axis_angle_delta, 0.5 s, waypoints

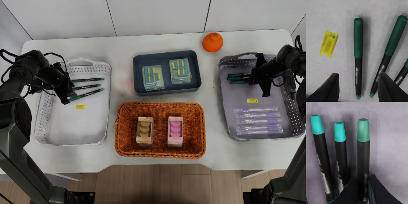R 433 -357 24, 16 16 -97, -99 -1 -16, 9. L 404 344 78, 7 -16 -99, 95 30 2, 37. Camera -2 1 864, 40 4 -92, -3 -100 -6

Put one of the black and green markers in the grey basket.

right position: -0.2 0.1 -0.5; rotation: 0.64 0.76 -0.04 0.8; gripper: 0.1
left position: 0.0 0.0 -0.3; rotation: -0.27 0.77 0.58 0.9; gripper: 3.7
